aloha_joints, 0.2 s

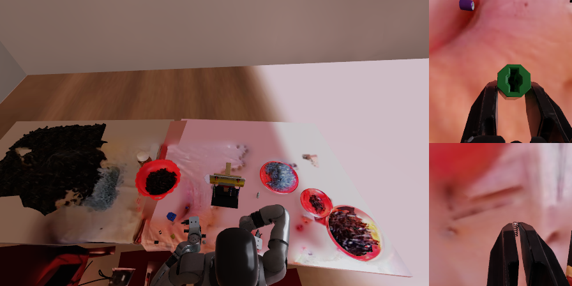R joints -89 -32 103 -24 -65 -52 38, 141 -59 19, 1 0 -100, -99 17 -1, 5. L joints 10 42 -18 -40 -64 36 53, 215 165 25, 70 5 -71, 8 -100 1, 21. Camera -116 58 1077, 65 3 -76, 6 -100 1
[0.183, 0.737, -0.316, -0.700, -1.120, 0.633, 0.933, 0.26, -1.552, -0.556, 1.804, -0.418, -1.135, -0.909, 0.665, 0.06]

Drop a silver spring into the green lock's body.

[0.212, 0.867, -0.207, -0.771, -1.212, 0.640, 0.804, 0.12, -1.650, -0.680, 1.723, -0.442, -1.035, -0.969, 0.505, 0.00]
